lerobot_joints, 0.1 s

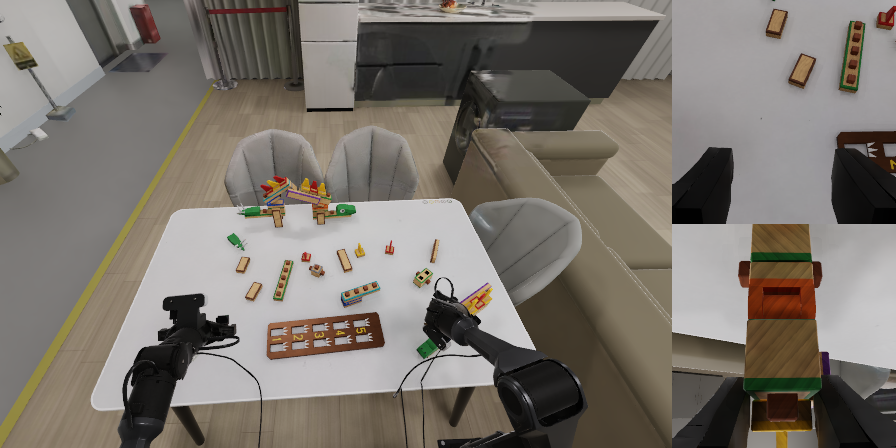R joints 15 91 -46 -59 52 -65, 321 -359 115, 36 -61 -71, 86 51 1, 31. L joints 3 55 -46 -1 43 1, 270 302 234, 68 3 -73, 3 -100 -1, 52. Camera -68 23 907, 69 -3 -72, -5 -100 0
{"right_j1.pos": 14.8, "right_j2.pos": 91.3, "right_j3.pos": -45.6, "right_j4.pos": -59.4, "right_j5.pos": 51.6, "right_j6.pos": -65.1, "right_grip.pos": 39, "left_j1.pos": 3.2, "left_j2.pos": 54.7, "left_j3.pos": -45.9, "left_j4.pos": -0.7, "left_j5.pos": 42.9, "left_j6.pos": 0.8, "left_grip.pos": 64}

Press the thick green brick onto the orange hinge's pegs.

{"right_j1.pos": 13.9, "right_j2.pos": 93.5, "right_j3.pos": -44.4, "right_j4.pos": -54.9, "right_j5.pos": 47.7, "right_j6.pos": -68.0, "right_grip.pos": 0, "left_j1.pos": 3.2, "left_j2.pos": 54.7, "left_j3.pos": -45.9, "left_j4.pos": -0.7, "left_j5.pos": 42.9, "left_j6.pos": 0.8, "left_grip.pos": 65}
